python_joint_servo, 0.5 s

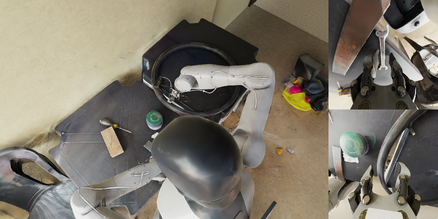R joints -125 36 118 -103 24 8 47, 458 -313 162, 29 13 -95, 39 -92 -1, 62. L joints 4 -72 22 -117 35 -28 -65, 189 15 15, -6 -6 -100, -72 69 0, 26. Camera 59 127 1198, 32 -31 -90, -69 -72 0
right.servo_j([-2.189, 0.620, 2.054, -1.799, 0.412, 0.136, 0.813])
right.gripper.move(0.062)
left.servo_j([0.077, -1.261, 0.387, -2.041, 0.607, -0.482, -1.128])
left.gripper.move(0.026)

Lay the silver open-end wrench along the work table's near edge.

right.gripper.move(0.064)
left.servo_j([0.082, -1.262, 0.391, -2.036, 0.616, -0.483, -1.124])
left.gripper.move(0.023)
